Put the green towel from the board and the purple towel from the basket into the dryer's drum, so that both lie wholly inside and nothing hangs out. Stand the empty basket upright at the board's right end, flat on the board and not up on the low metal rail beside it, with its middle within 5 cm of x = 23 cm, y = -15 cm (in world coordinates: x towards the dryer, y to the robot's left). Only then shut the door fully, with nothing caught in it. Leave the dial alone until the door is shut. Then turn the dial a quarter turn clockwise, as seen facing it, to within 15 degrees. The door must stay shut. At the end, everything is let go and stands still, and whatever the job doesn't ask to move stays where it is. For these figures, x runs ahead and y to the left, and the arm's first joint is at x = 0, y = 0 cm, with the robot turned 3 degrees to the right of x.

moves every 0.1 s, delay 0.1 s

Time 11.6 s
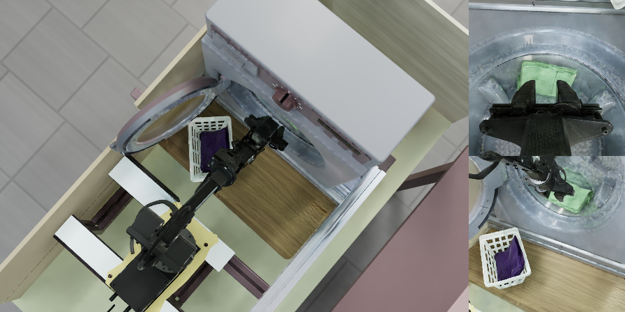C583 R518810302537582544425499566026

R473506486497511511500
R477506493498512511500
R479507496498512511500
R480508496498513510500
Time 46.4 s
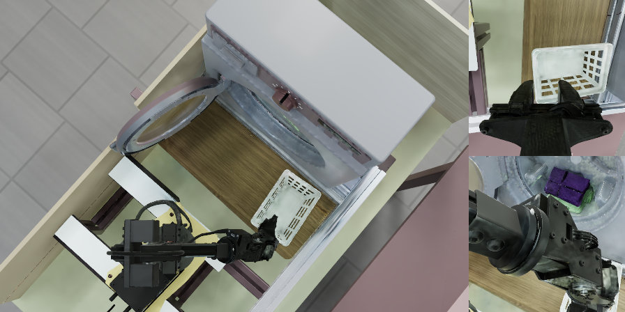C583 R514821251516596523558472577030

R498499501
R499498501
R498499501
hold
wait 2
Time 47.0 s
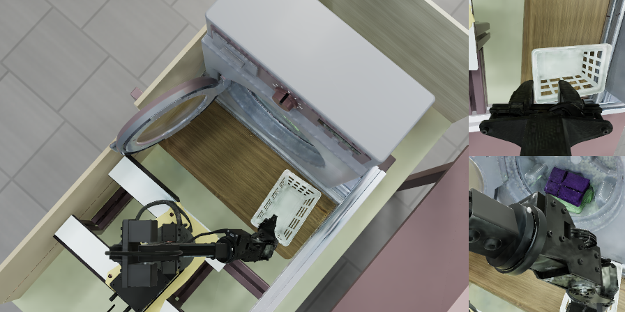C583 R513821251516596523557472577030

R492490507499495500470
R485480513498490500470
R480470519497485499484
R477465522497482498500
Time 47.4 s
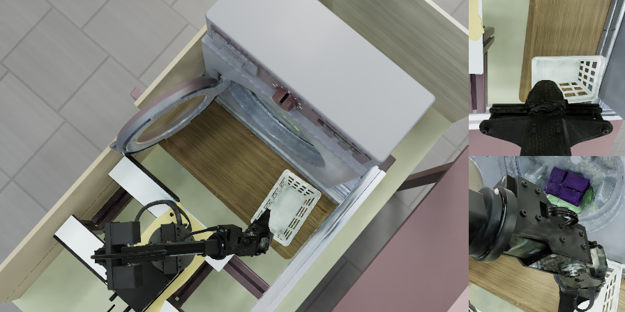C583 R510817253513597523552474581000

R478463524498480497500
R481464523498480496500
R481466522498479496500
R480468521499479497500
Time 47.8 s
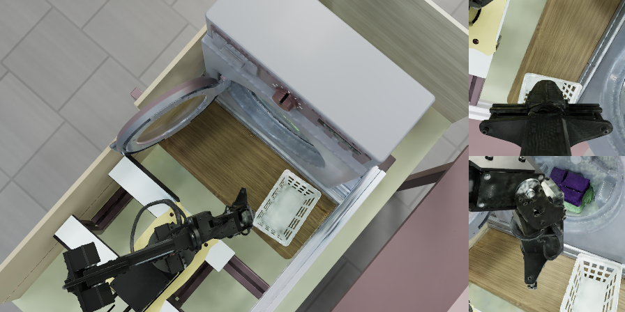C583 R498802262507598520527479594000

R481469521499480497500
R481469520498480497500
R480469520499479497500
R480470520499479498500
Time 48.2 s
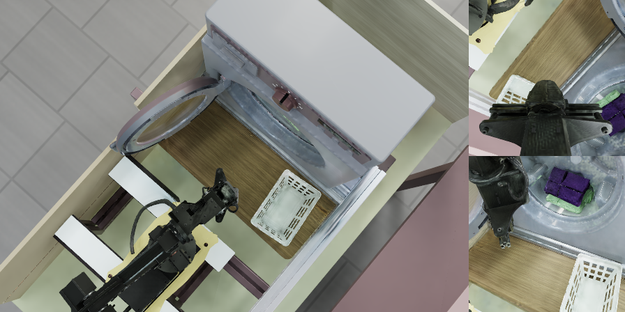C583 R491792268504598518502482598000

R480469521499480498500
R479469521499480497500
R478469522499479497500
R477470524499479498500
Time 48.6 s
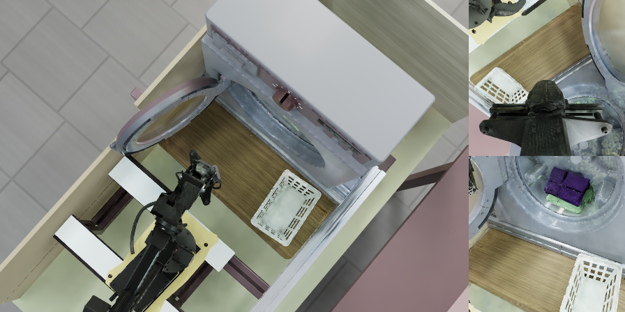C583 R482779275503598519475483595000

R474472527498480499500
R472473530498480499500
R473481530497482499500
R475488529497486500500
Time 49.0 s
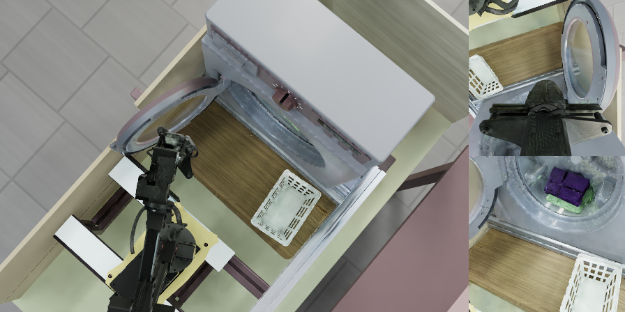C583 R472767284500598518449485584000

R476490529497488500500
R485495519498493500500
R485499520498495500500
R481499526497495500500
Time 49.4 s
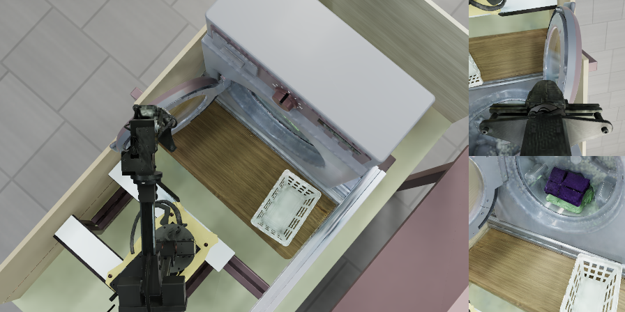C583 R463762294498599515435487575000

R476500531496493500500
R484502521497496500500
R485509520497497500500
R482513525498497500500
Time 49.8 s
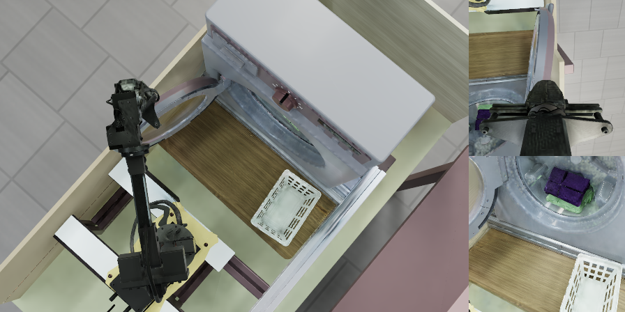C583 R457761302497599512430489571000

R482515524497497500500
R490523514
R496533507
R504530494499501500500
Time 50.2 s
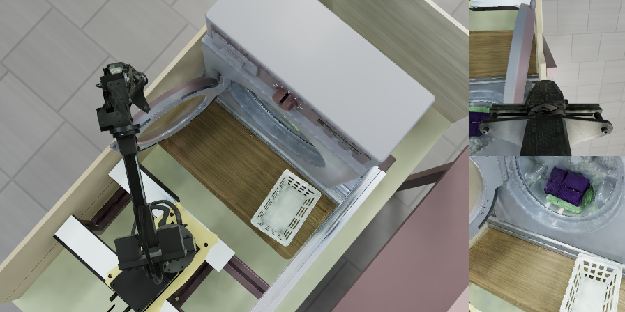C583 R451766309496599511428490569000

R511520483499503500500
R517508475501502500500
R520501472502500500500
R520500475
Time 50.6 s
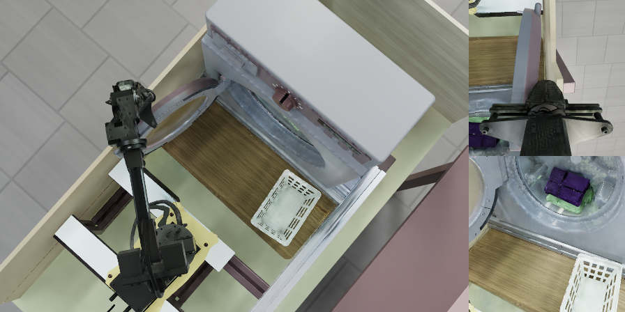C583 R455775302497600509429492570000

R522500477502500499500
R526501476504500499500
R525500478504501499500
R528500480505503498500
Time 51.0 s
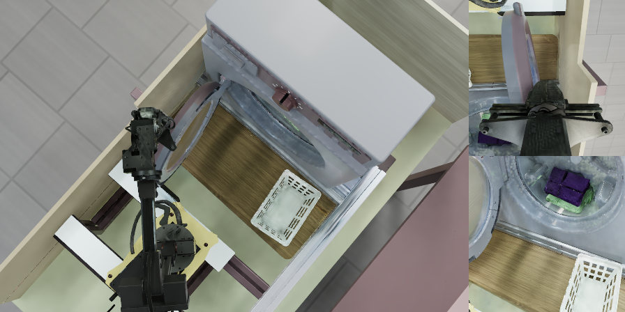C583 R463776292498599512427491567000

R531502481506505497500
R530502482506506497500
R532502485507507495500
R535502487508509493500
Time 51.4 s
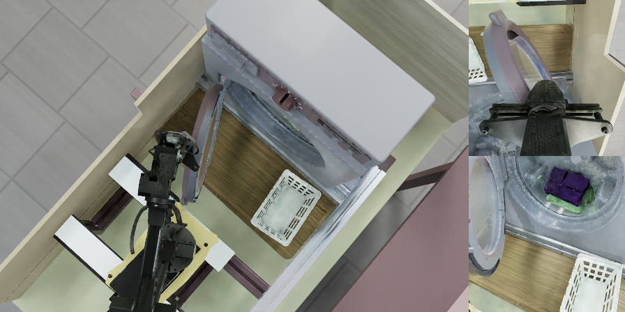C583 R474776285503598520429488569000

R533502487507509494500
R534502489507508493500
R538502492507509491500
R535503492506509491500
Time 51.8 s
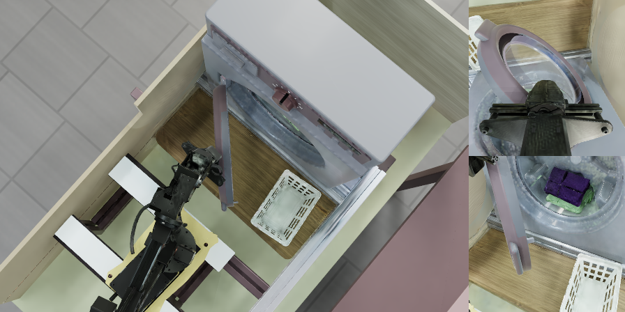C583 R488777281516594529434488574000

R535503495505507491500
R537502498504505490500
R535503499503505491500
R535505502502504491500
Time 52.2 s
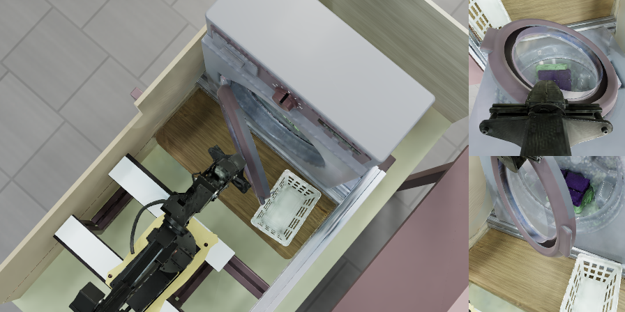C583 R502777280532588536437491577000

R538507504502502491500
R531506504501501493500
R526505505501502495500
R523504508501500495500
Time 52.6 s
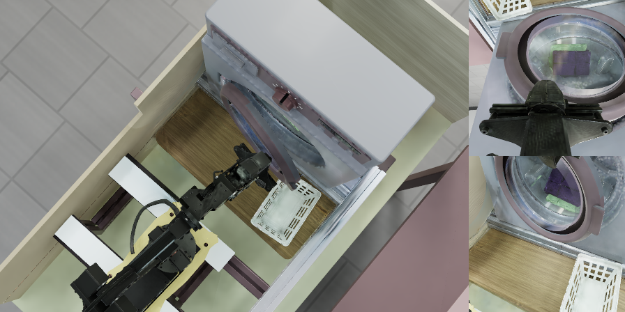C583 R513778282543582537438497578000

R521505507500500496500
R517502506501500497500
R513501506
R512501505501501498500
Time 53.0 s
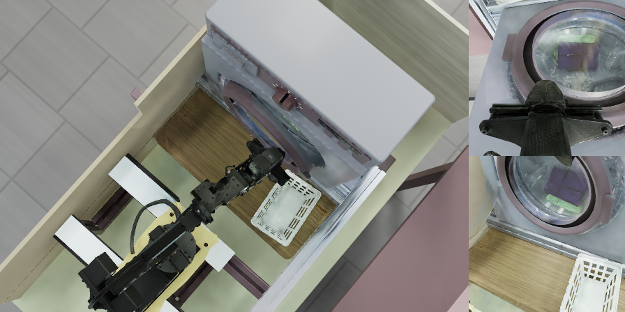C583 R520780285547580538437501577000

R511501505
R510501505
R510500504
R510500504501501499500
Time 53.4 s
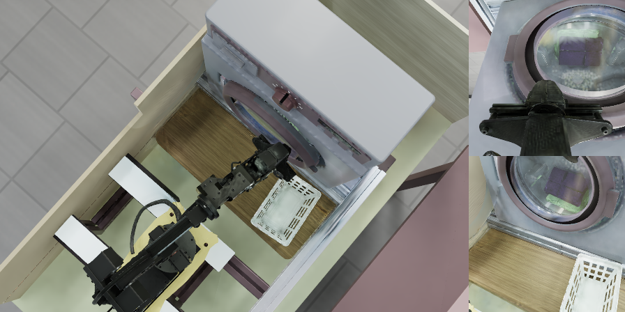C583 R523780286548579539437501577000

R510500504
R509499504
R508498503
R507497503502501498500
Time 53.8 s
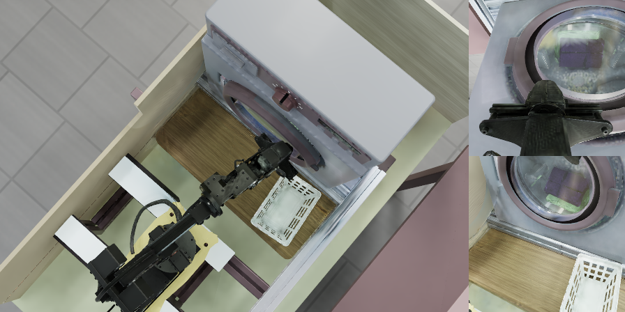C583 R524781287547580538437501577000

R507497503502501497500
R507496503502501497500
R507496503502500498500
R506496503502500498500
R506497503502501498500
R506496502502501497500
R507496502502501497500
R506496503502501498500
R506496503502501498500
R506496503502500497500
R506496503502500498500
R496486497505500494540
R486477492507499491540
R482469493511497486540
R480468496513496485526
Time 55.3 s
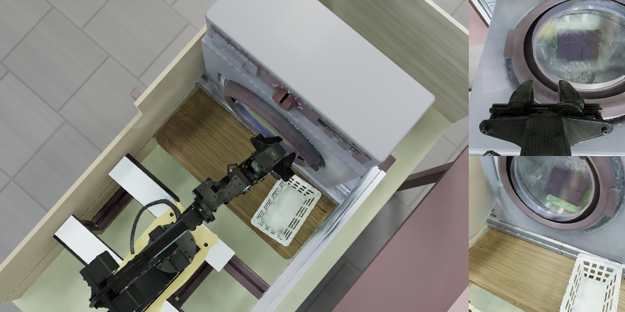C583 R522776286553572544436500577037

R483474501513495486512
R486476505512494485500
R488478507512495486500
R489478507513494487500
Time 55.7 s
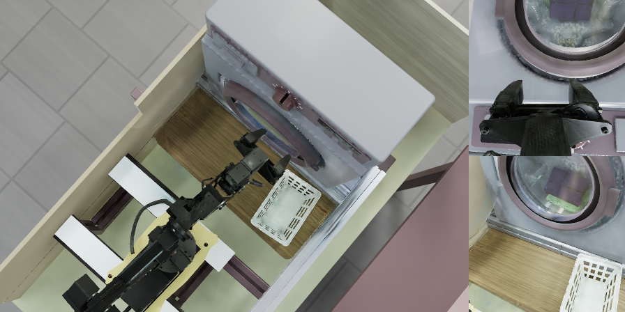C583 R517764287564549560432500573055

R488479507513494487500
R489479507513495487500
R490479510513494487500
R493480511514495488500
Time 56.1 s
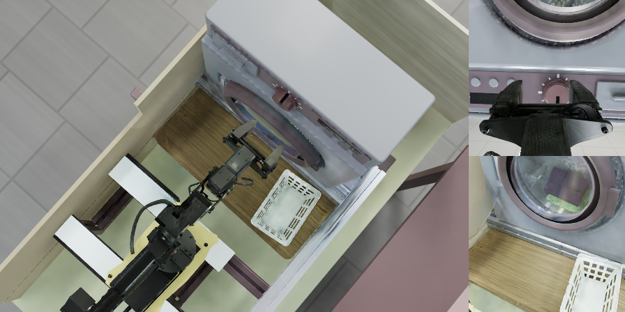C583 R514755291566526570427501568055

R501487515510496492500
R508495517505498495500
R511500517502499498500
R508501514501499499500
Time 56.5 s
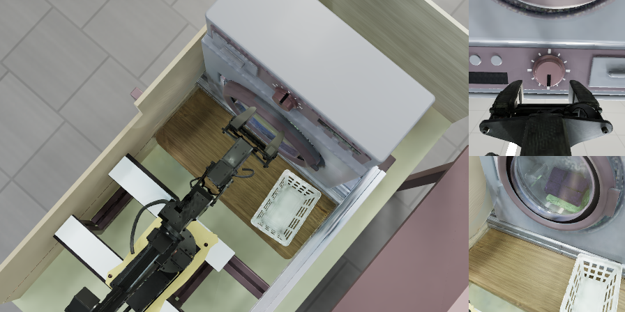C583 R514748296565504576424500565055

R507501511
R507503510
R506503509
R505503507
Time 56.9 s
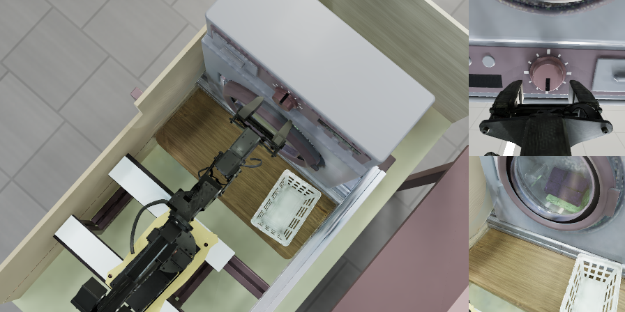C583 R517747300564501577423501564055

R504503506
R504502506
R504503507
R504502506
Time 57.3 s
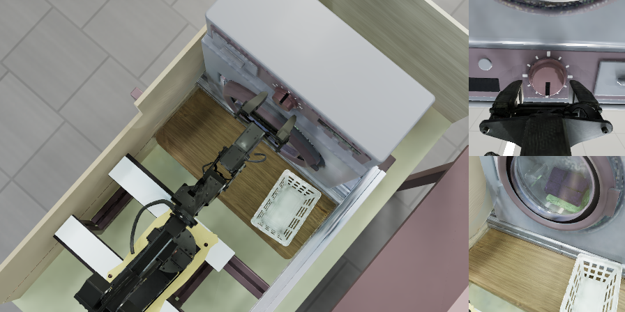C583 R519747302564501577423501564055

R502503504
R501503502
R500502501
R500502501
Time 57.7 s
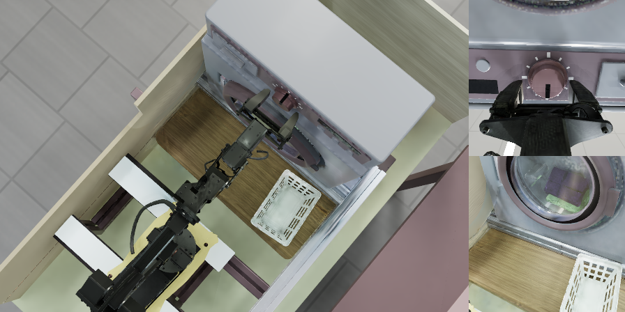C583 R520747303564501577423501564055

R500503502
R500503502
hold
hold
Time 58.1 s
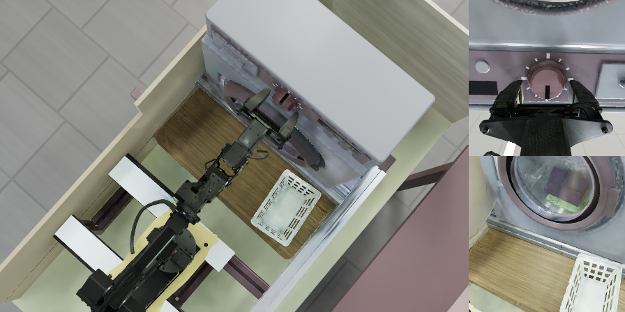C583 R520747304564502577423501564055

hold
hold
R500501500500500500460
R500500500500500500460
R500500500500500500460
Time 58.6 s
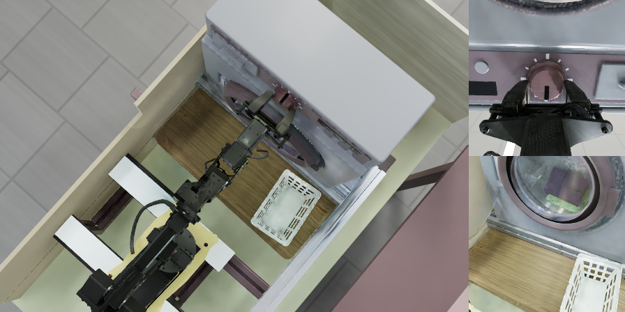C583 R520747304564502577423501564041

R500500500500500500462
R500500500500500500462
R500500500500500500462
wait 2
R500500500509500510490
R500500500519500521490
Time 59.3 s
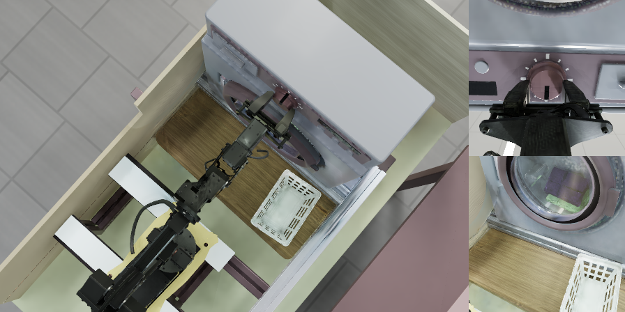C583 R520747304564502577423498564040

R500500500527500531490
R500499500531500536490
R499500501532500537490
R498499502533499537490
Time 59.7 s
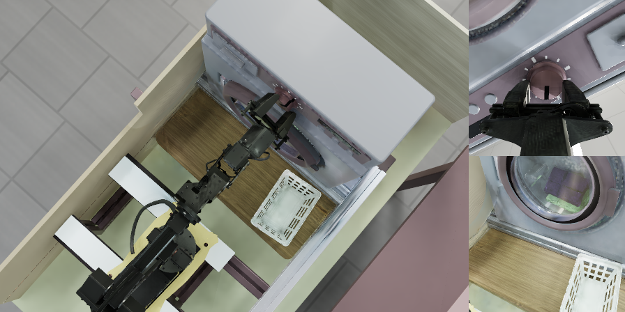C583 R520748304564501577439439551040

R498499502533499537490
R497498502531499535490
R497498503525499528490
R497497503520498521490
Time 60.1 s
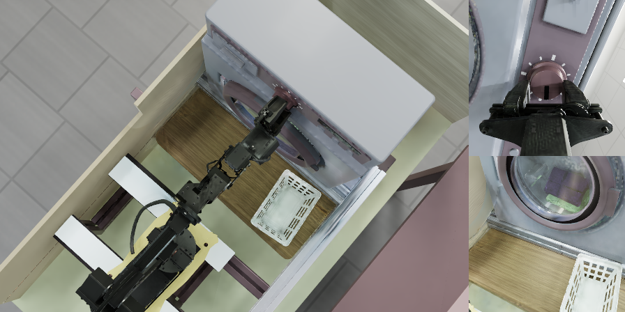C583 R519747304565500576485402513040

R497496503511498511490
R497495503503498501490
R496496503
R496495503
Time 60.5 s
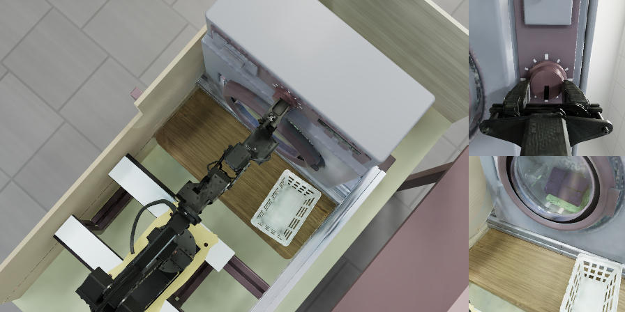C583 R519747305564500577501400499040

R496495503
R497496503
R497496503
R497496502
R498497502
R498497502
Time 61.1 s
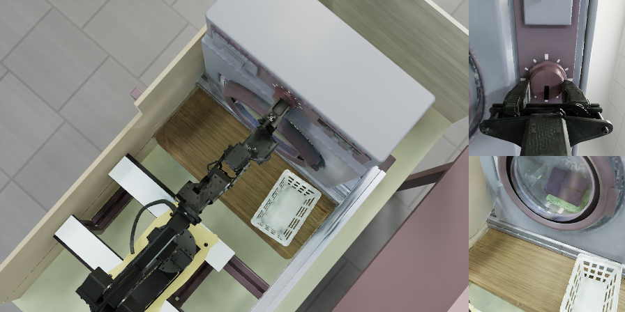C583 R519747305564500577501400499040

R498497502
R499498501
R499498502
R498498502
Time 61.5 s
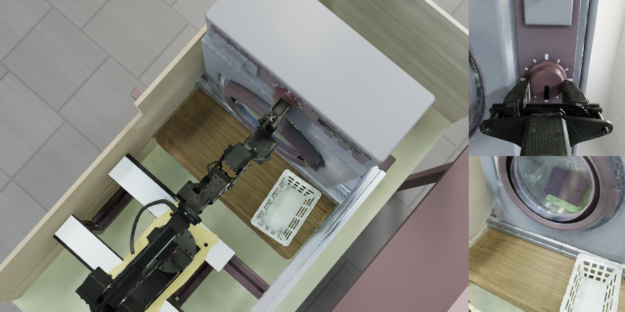C583 R519747305564500577501400499040

R498498501
R499498502
R498497502
R498498501
R499498502
R498497502
R498498501501499499518
R499498502500499499518
R498498502500499500515
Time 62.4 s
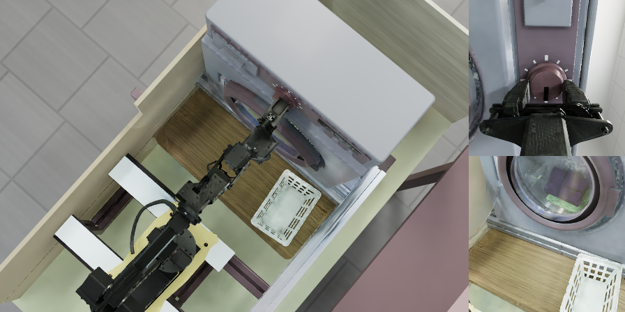C583 R518746306563499578500400499048

R505503496499503501500
R505503495
R503503496
R503503497
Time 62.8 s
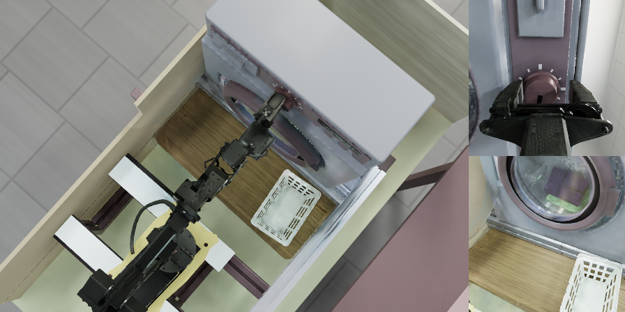C583 R517745307562498579499400498056

R497503493
R491501487
R489501484
R489501485
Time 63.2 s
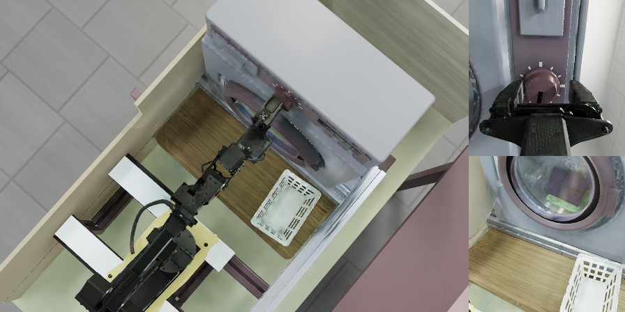C583 R515745304562498579499400498056

R491502488
R493502490
R494502492
R494501493
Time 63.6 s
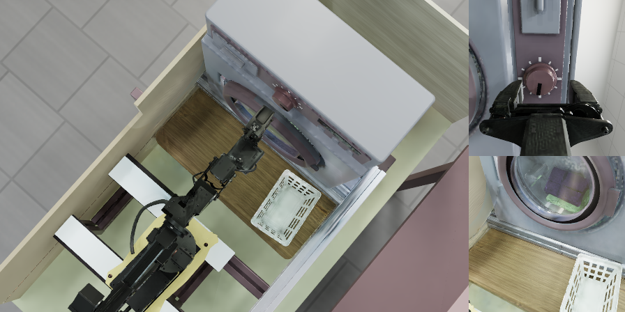C583 R512745300562497578498400498056

R495501493
R495502494
R495502494
R495502495
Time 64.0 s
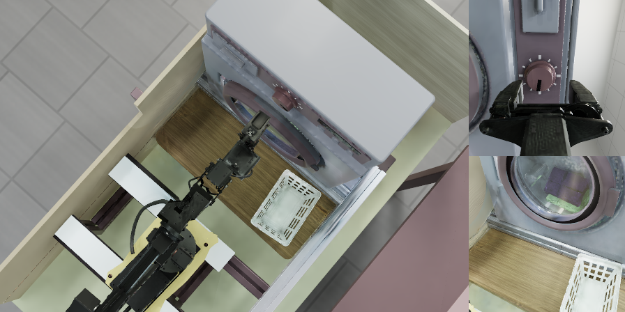C583 R511745298562497578498400498056

R497502497
R499502498
R499503499
R499503499
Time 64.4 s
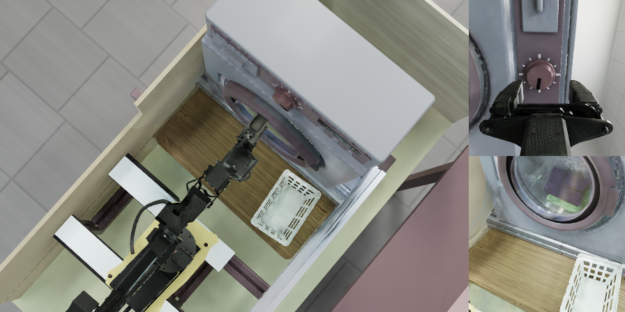C583 R510745297562497578498400498056

R499503499
R499501499
hold
hold
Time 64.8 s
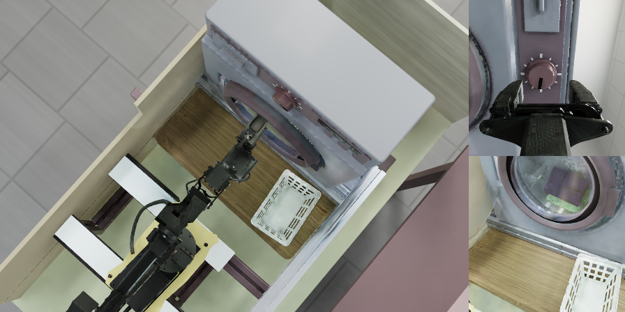C583 R510745297562498578499400498056

hold
hold
hold
hold
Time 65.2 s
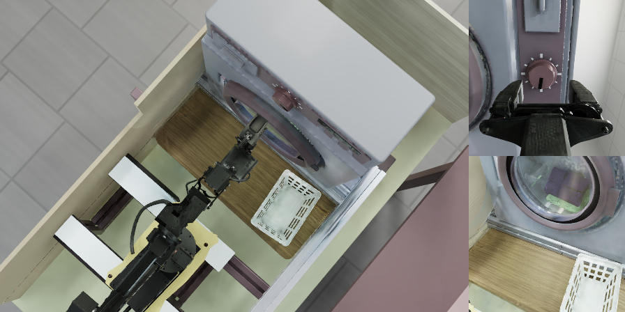C583 R510746297562498578499400498056

hold
hold
hold
hold
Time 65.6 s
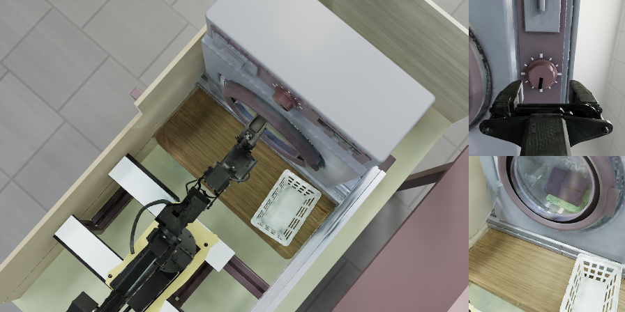C583 R510746297562498578499400498056

hold
hold
hold
hold
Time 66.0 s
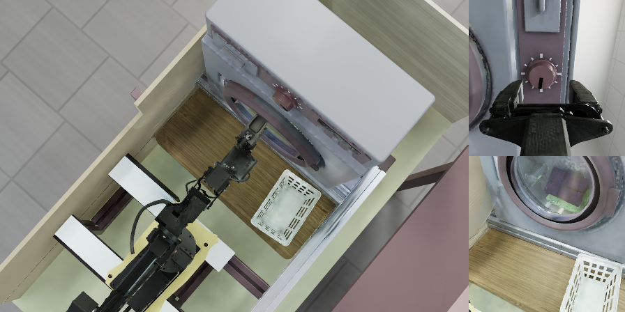C583 R510746297562498578499400498056

hold
hold
hold
hold
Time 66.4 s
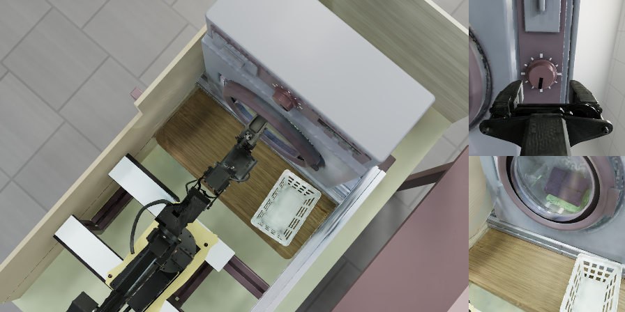C583 R510746297562498578499400498056

done
